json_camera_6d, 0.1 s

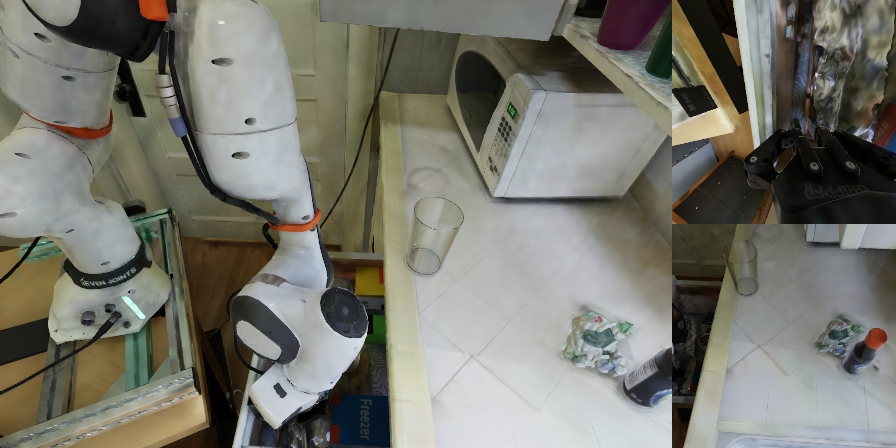R -107 356 665, -35 72 60, 94 26 23, 18. Camera 555, 0 -71 -70
{"arm": {"position": [-0.107, 0.356, 0.665], "rotation": [-0.006, -0.643, 0.766, 0.938, 0.261, 0.227], "gripper": 0.018}}

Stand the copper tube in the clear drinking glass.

{"arm": {"position": [-0.106, 0.371, 0.672], "rotation": [-0.031, -0.648, 0.761, 0.942, 0.235, 0.239], "gripper": 0.018}}
